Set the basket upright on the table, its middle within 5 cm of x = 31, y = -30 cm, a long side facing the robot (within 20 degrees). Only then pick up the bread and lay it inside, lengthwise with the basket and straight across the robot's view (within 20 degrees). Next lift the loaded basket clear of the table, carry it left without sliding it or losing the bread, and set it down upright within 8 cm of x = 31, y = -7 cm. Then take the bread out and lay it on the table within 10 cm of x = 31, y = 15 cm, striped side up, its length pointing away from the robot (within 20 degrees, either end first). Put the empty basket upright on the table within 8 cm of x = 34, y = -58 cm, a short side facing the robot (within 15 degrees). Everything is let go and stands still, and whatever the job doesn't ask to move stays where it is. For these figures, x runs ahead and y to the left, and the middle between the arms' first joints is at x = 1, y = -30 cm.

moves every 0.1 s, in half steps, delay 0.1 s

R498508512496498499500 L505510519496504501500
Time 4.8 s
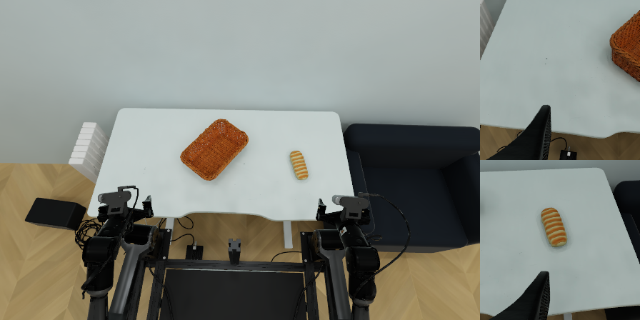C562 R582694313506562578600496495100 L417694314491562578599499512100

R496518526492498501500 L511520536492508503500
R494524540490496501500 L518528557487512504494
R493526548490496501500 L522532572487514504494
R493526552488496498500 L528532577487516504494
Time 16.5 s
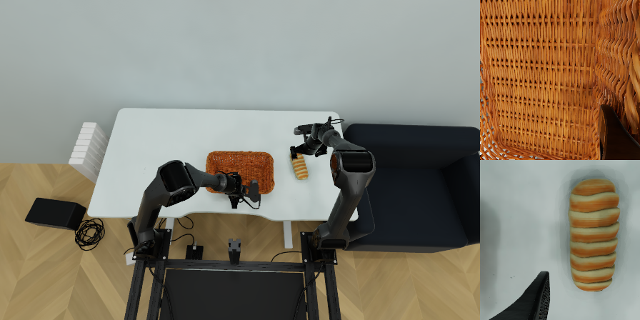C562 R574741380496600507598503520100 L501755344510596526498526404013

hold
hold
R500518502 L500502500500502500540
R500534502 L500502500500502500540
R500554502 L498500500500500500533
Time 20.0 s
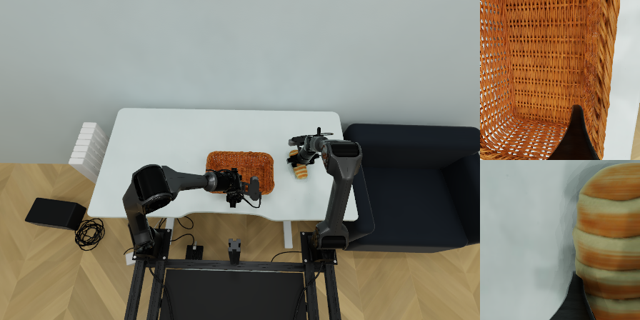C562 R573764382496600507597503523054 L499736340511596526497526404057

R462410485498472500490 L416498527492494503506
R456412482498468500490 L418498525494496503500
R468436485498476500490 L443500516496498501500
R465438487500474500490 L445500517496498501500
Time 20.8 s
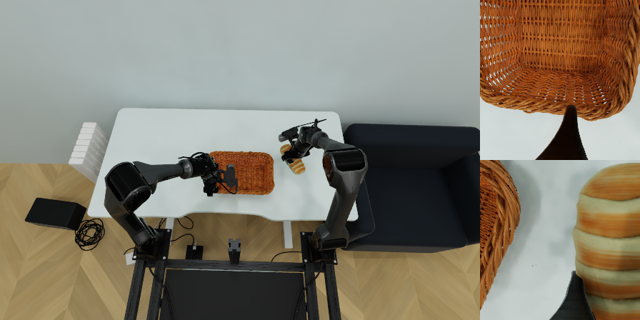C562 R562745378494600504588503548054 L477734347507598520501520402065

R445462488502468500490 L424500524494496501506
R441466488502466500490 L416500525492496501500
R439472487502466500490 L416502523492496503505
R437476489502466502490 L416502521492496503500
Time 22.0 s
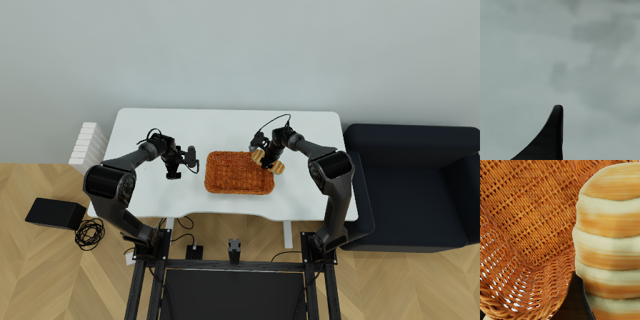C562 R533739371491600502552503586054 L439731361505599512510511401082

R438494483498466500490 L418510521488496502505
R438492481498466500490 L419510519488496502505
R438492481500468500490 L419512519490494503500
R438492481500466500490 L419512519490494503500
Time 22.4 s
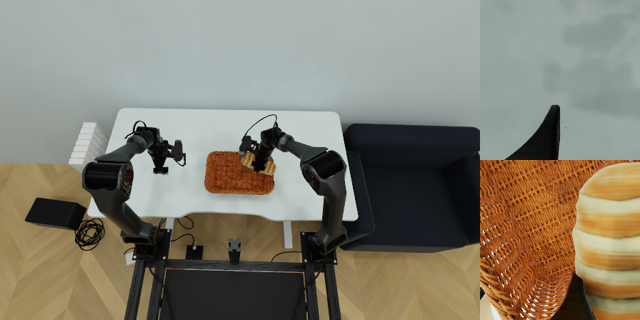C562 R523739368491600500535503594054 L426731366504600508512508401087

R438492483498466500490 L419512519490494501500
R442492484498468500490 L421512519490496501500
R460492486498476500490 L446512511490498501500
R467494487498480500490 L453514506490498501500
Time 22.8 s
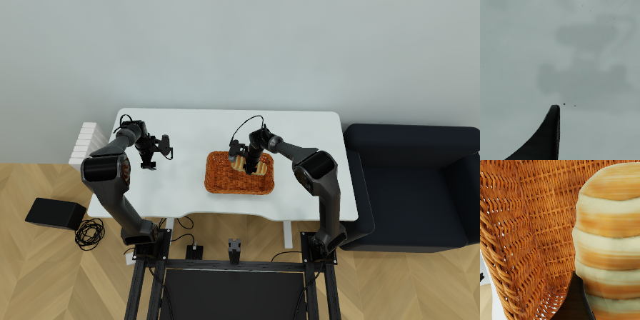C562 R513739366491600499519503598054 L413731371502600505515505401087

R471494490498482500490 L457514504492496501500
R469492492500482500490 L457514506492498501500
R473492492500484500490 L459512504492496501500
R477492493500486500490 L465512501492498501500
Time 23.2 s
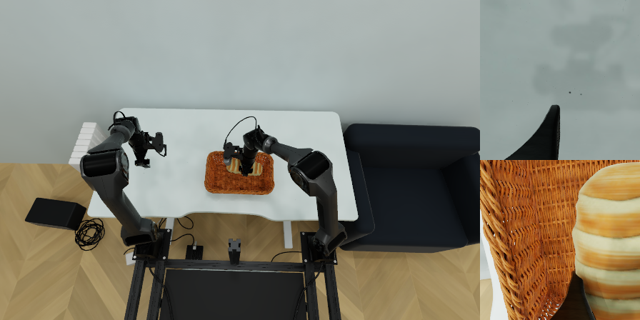C562 R508739365492600498510503599054 L407732373502600503516503401087

R483492494498488500490 L470512498492498501500
R485492494498490500490 L474512496494498501500
R485492494498490500490 L474512496494498501500
R485492494498490500490 L476512497494498501500
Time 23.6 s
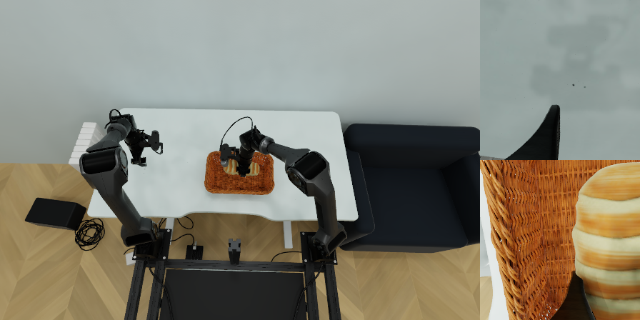C562 R506739364492600497505503600054 L403732374502600502517502402087

R485492494498490500490 L474512496494500501500
R487492494500492502490 L478512497494500501500
R491492495500494502490 L483512494494500501500
R494492497 L489512492494500501500
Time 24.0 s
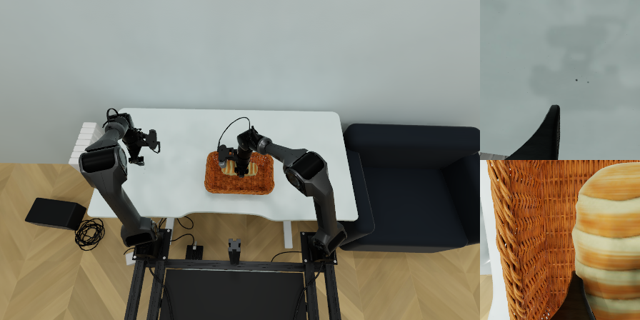C562 R504740364492600497502504600054 L401732375502600502518501402087

R496492497 L491512491
R498492498 L491512491
R498492498 L491510491
R496492499 L493508493
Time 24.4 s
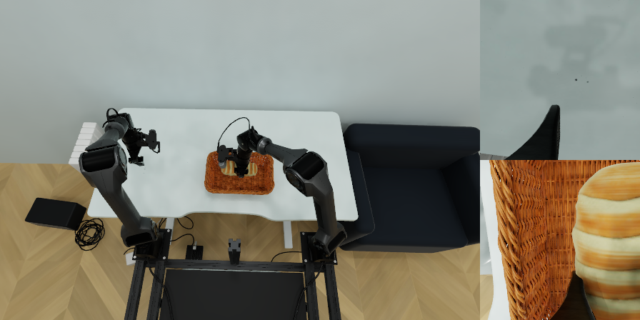C562 R503739363492600496501504600054 L401733375502600501518500402087

R498494500 L495506495
R498494500 L496502497
R500496500
hold
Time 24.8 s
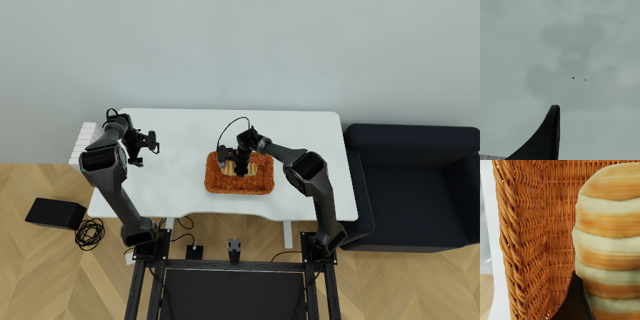C562 R503739363492600496500504600054 L400734374502600499518499402087

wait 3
R500514500
R500532500
R498554500
R500576500
R502588498
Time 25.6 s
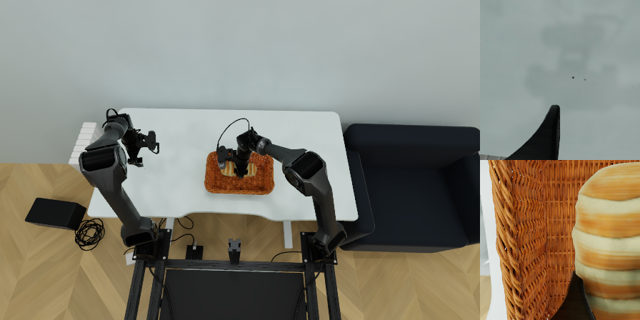C562 R503742363491600496500504600054 L400734374502600499518499402087

R502586498
R502562498
R502554498
R502550498
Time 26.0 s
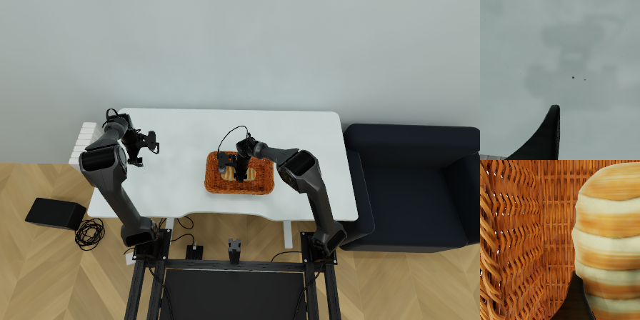C562 R503752363491600496500504600054 L400734374502600499518499402087

R502552498
R505550497
R505542495
R505538495
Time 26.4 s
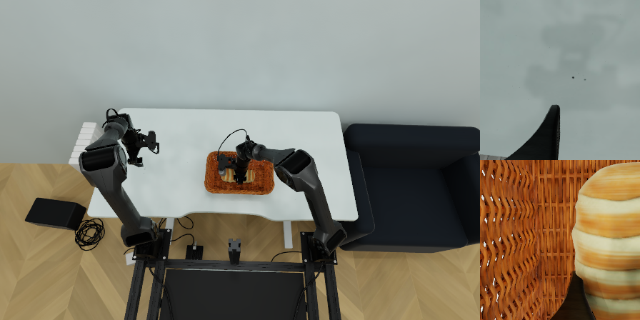C562 R502758364491600496500504600054 L400734374502600499518499402087

R505534497
R505534497
R507534495
R505530497
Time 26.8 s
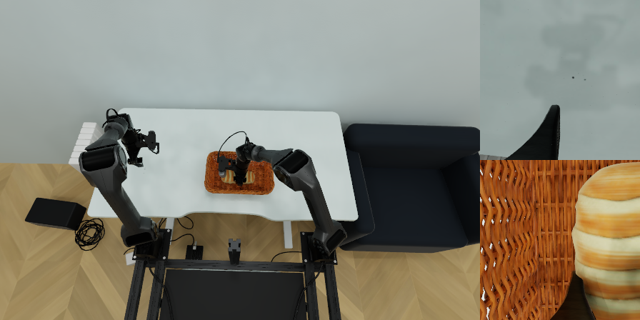C562 R502762363491600496500504600054 L400734374502600499518499402087

R505524495498500498525
R507520495498500498525
R506516497500500498514
R505516497
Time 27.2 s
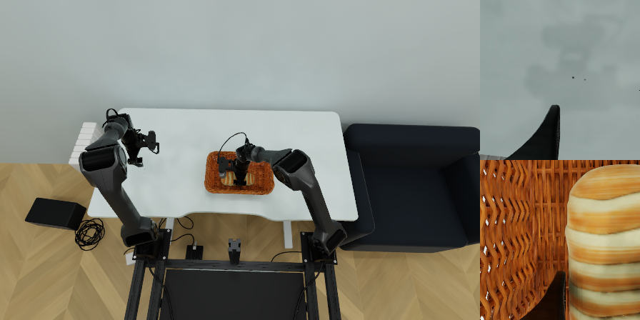C562 R502763363491600496500504600077 L400734374502600499518499402087

R505516497
R507514495
R507510495
R504506499
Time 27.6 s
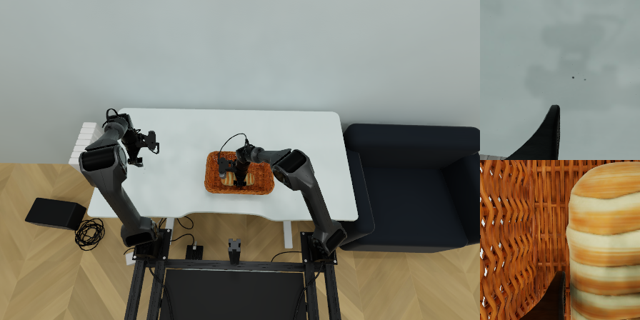C562 R502764363491600496500504600077 L400734374502600499518499402087

hold
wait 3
R500466500
R500432500
R501392496
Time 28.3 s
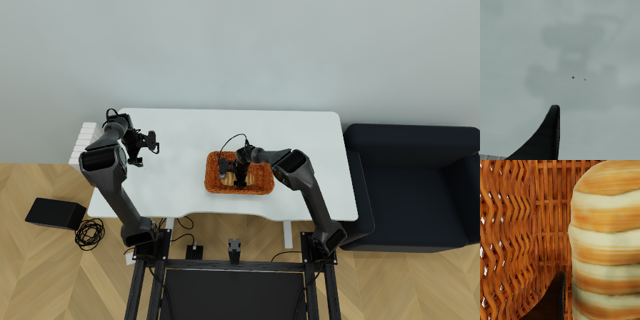C562 R503764363492600496500504600077 L400734374502600499518499402087

R501368492
R498378469508498503500
R497398449515498506500
R500438429521498507493
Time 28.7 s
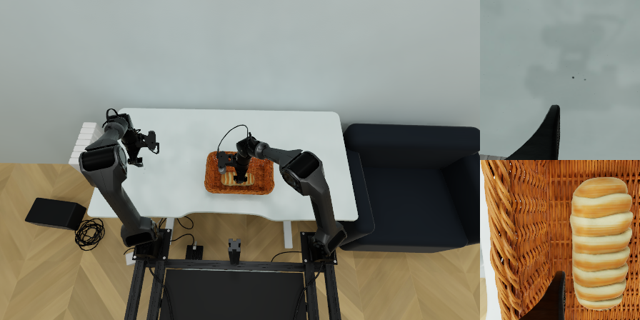C562 R503746360491600498499502600077 L400734374502600499518499402087

R498466427523498509493
R496482453519500509500
R495484463517500508500
R495484465517500508500
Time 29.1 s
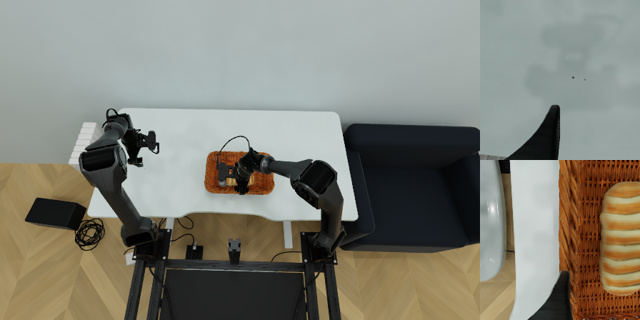C562 R503741349489599507497493600071 L400734374502600499518499402087

R497484463517500508500
R496484471515500508500
R495486479513502506494
R494486483511502506494
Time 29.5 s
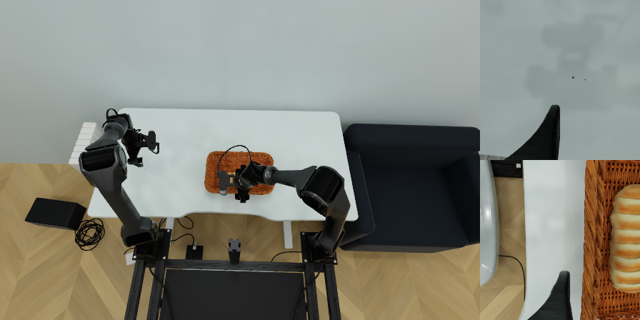C562 R503740343486598515497485599071 L400734374502600499518499402087

R496486485509502505500
R496486487507500505500
R496488487507500505500
R496488487507500505500
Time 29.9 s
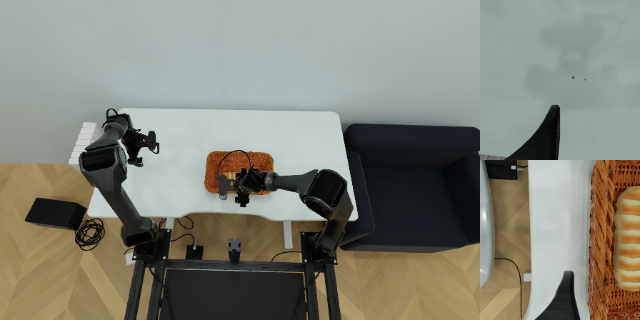C562 R503740339485597519498480598065 L400734374502600499518499402087

R495488489507500505500
R497488495505500505500
R496488499
R496490501
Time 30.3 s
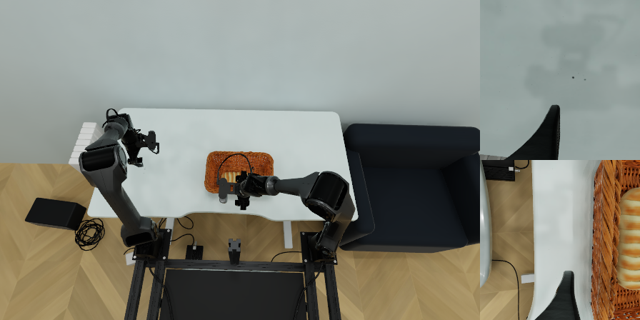C562 R503739337484596522498478597065 L400734374502600499518499402087

R496490501
R497490504
R497490504
R498492502
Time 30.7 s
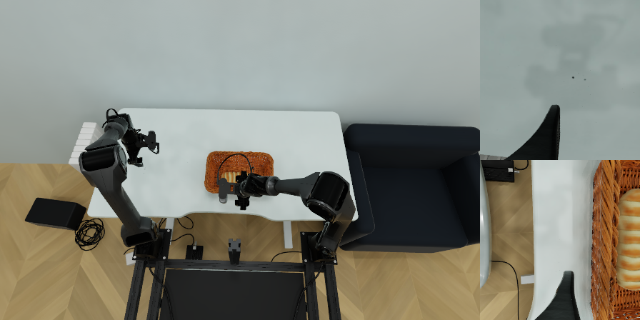C562 R503739337483596522498477597065 L400734374502600499518499402087

R500494502
hold
hold
hold
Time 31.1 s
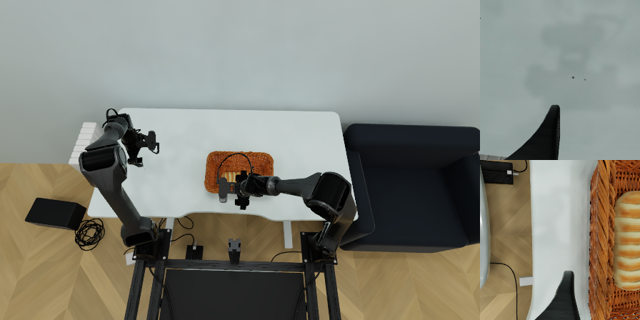C562 R503738337482596523498476597065 L400734374502600499518499402087

hold
R499516504
R501530510
R500550514500500500492
R504566517498502498492
R505572519498502498492
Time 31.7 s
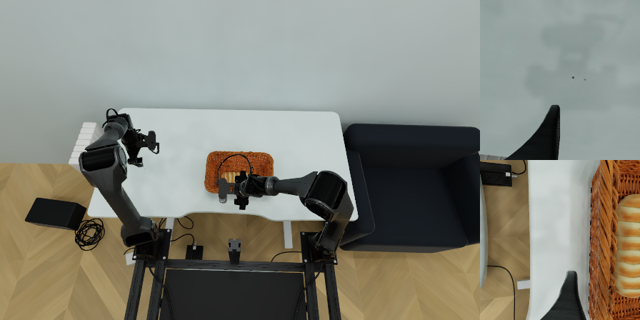C562 R502742339481595523498476597060 L400734374502600499518499402087

R505574519498502498495
R503566519498502498494
R504558515
R503538510498502500460
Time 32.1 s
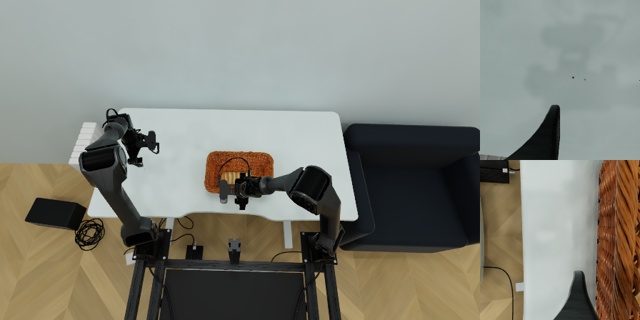C562 R502751341482596523498476597051 L400734374502600499518499402087

R501520506498502500460
R501510504500500500466
R502510502498500498485
R502510502498502498487
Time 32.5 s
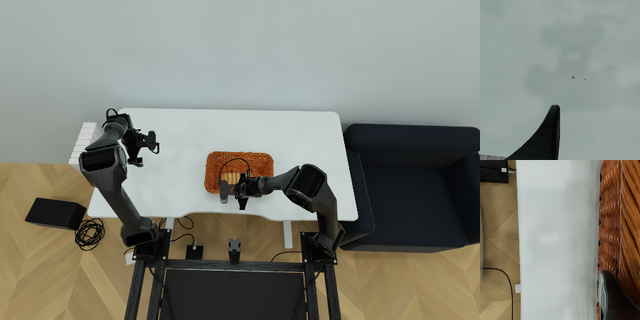C562 R502755342482595523498476597013 L400734374502600499518499402087

R502510500498502498487
R502508500498502498487
R504488501
R504466501
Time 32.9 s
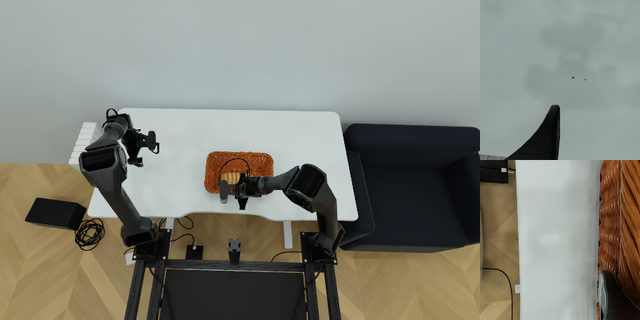C562 R502755342482595523498476597013 L400734374502600499518499402087

R504440499
R502416500
R495408503
R489410505503498506490
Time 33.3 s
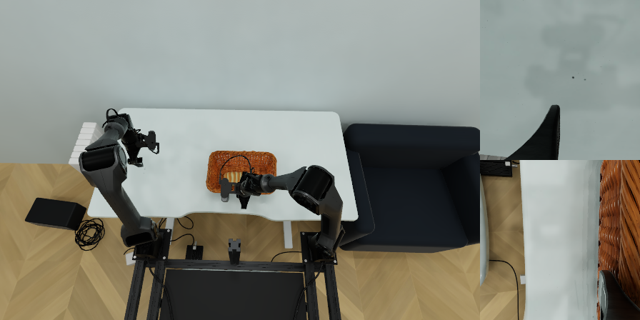C562 R505750341485597521499479598013 L400734374502600499518499402087

R491436505503498505490
R491460505
R491474505
R491478505503498505490
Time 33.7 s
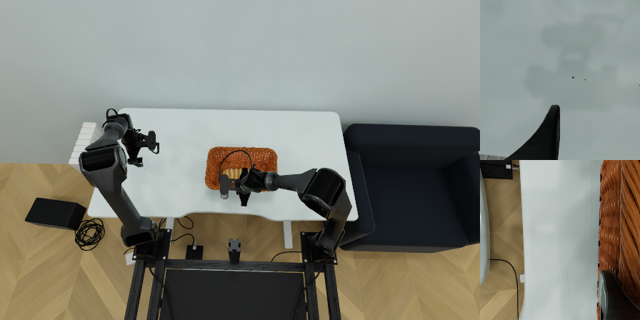C562 R504742341485597521499479598013 L400734374502600499518499402087

R489478505503498506490
R489478505503498506490
R489482505503500505490
R493488505
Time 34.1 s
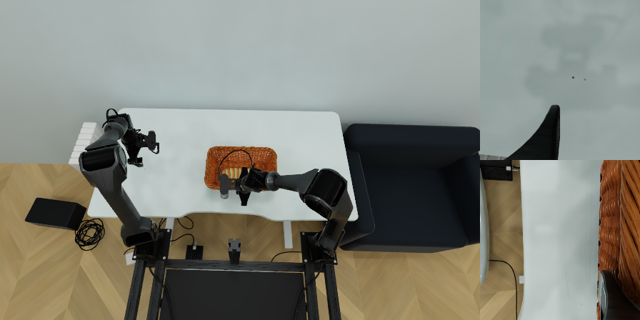C562 R504740341484596521498478598013 L400734374502600499518499402087

R497492504
hold
hold
hold
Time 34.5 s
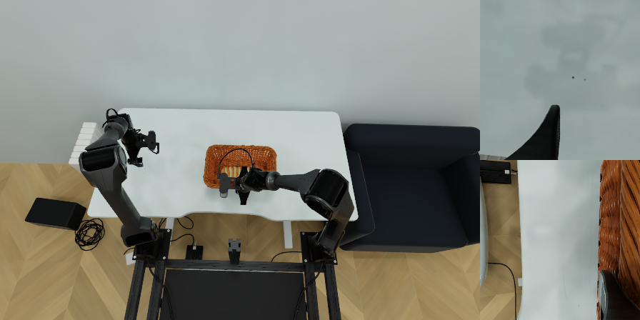C562 R503739342483596522499477597013 L400734374502600499518499402087

hold
hold
R478498501
R458498500
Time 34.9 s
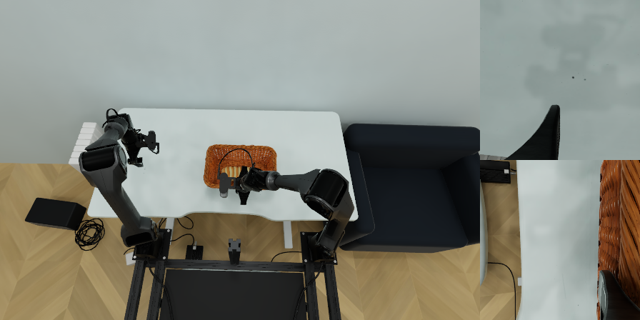C562 R503739342483596522499477597013 L400734374502600499518499402087

R436498499
R426504496
R424508495
R424508495
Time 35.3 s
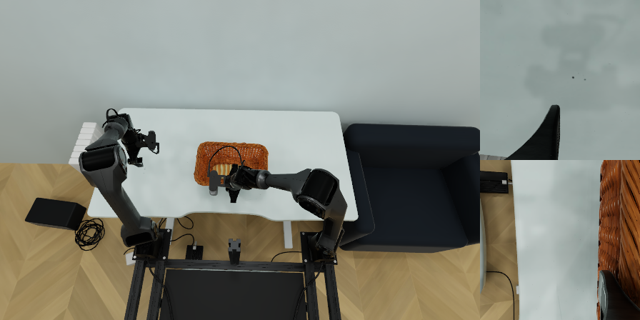C562 R492736344481595524500476597013 L400734374502600499518499402087

R424510493
R424512493
R424516493
R424518493
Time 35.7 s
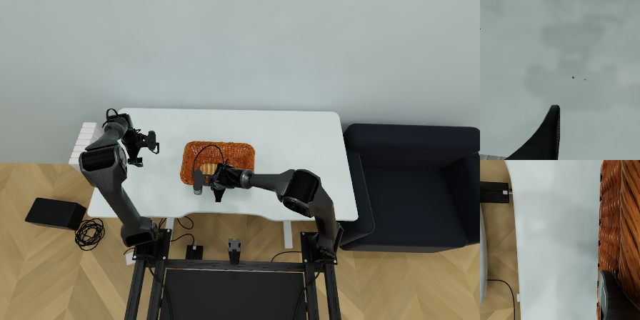C562 R478736344482595523500476597013 L400734374502600499518499402087

R424520493
R424520493
R424522493
R424524492
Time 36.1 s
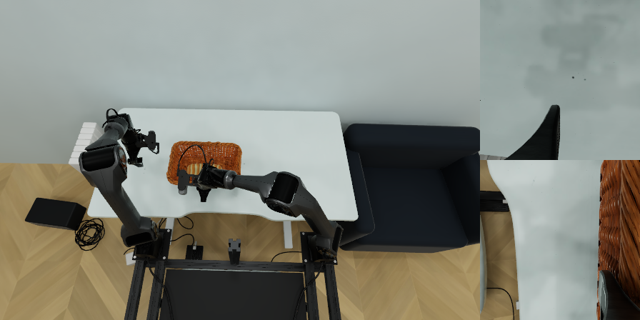C562 R465738345482595524499476597013 L400734374502600499518499402087

R429536490
R435546489
R459542488
R475546488
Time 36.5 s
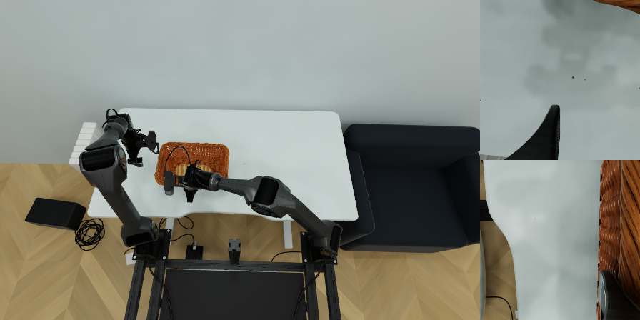C562 R452742345482595524499475597013 L400734374502600499518499402087

R483548490
R483548492
R485544490
R487536490
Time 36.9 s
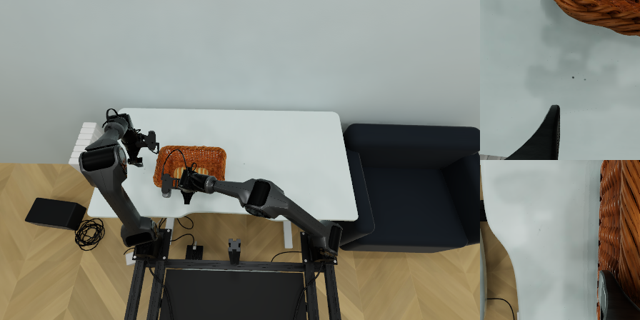C562 R450748345484596523499476597013 L400734374502600499518499402087

R489530490
R491526491
R491526493
R489526492
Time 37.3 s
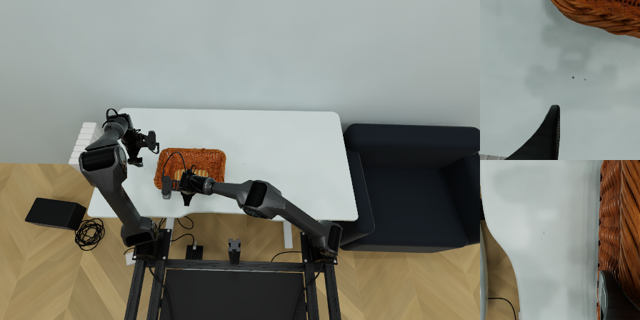C562 R449752344485596523499477597013 L400734374502600499518499402087

R489526492
R491522493
R493518493
R495516491
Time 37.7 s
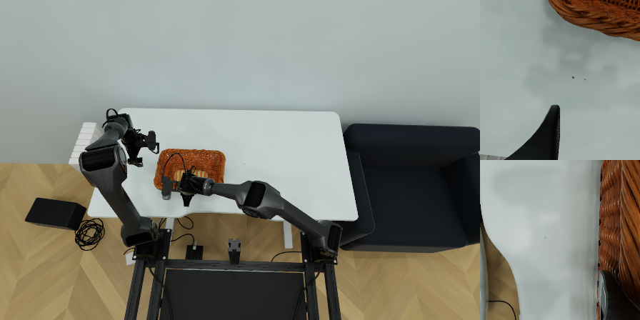C562 R448754344484596523500477597013 L400734374502600499518499402087

R497514492500496500540
R497514492500496500540
R497516492500498500532
R503516492498498498511
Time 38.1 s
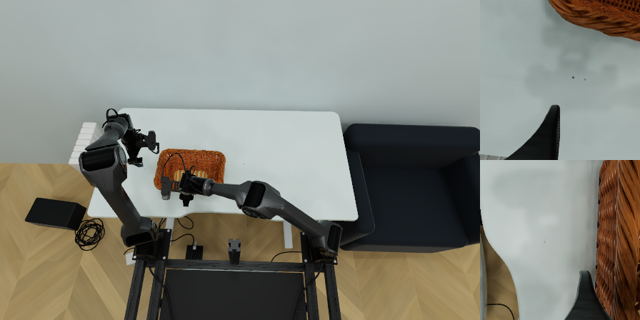C562 R447754344482596524499476597048 L400734374502600499518499402087

R505516493
R507514495
R506512497
R506508497
